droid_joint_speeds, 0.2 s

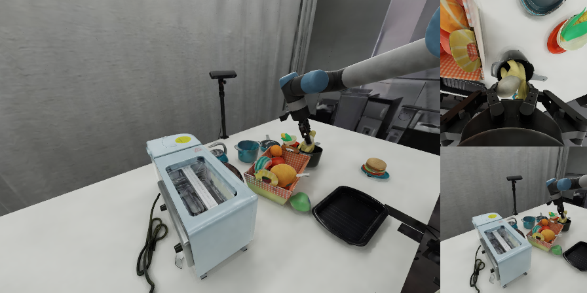R joints -202 -39 62 -94 -111 -45, 679 -223 140, -41 -21 -89, 45 -89 1, 61. Camera 355 505 507, 71 -49 -50, -58 -81 -3

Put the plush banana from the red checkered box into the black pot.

[0.00, 0.05, 0.03, -0.08, 0.00, 0.00, 0.74]
